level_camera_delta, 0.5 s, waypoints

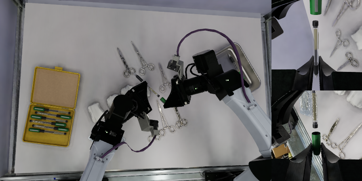R 206 704 27, -78 59 -22, 46 77 45, 15. L 123 702 89, 76 42 50, -28 90 -34, 7. Camera 850, 13 99 10, 99 -13 0

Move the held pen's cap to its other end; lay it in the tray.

R500500500500500500485 L516501490499505500493
